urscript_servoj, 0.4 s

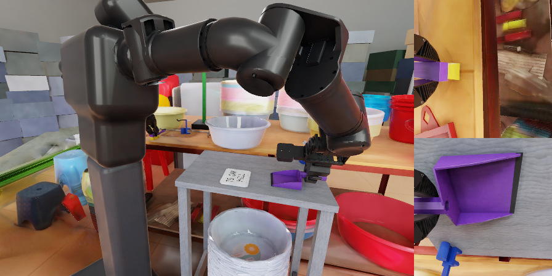R joints -104 -88 133 -78 18 -33 4, 442 -495 36, 62 35 -71, 62 34 71, 22. L joints -81 94 -107 -134 -59 -6 -60, 358 385 33, 46 21 -86, -42 91 0, 24. Camera -275 -706 360, 68 68 -28, 71 -71 0
servoj([-1.8067, -1.5368, 2.3239, -1.3678, 0.3162, -0.5816, 0.0706]) # right
rq_move(196) # right
servoj([-1.4098, 1.6442, -1.8715, -2.3319, -1.0271, -0.0985, -1.0395]) # left
rq_move(191) # left

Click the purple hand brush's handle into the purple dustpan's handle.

servoj([-1.8310, -1.5662, 2.3019, -1.3842, 0.3182, -0.6003, 0.1175]) # right
rq_move(255) # right
servoj([-1.4264, 1.6614, -1.8508, -2.3477, -1.0022, -0.1252, -1.0549]) # left
rq_move(255) # left
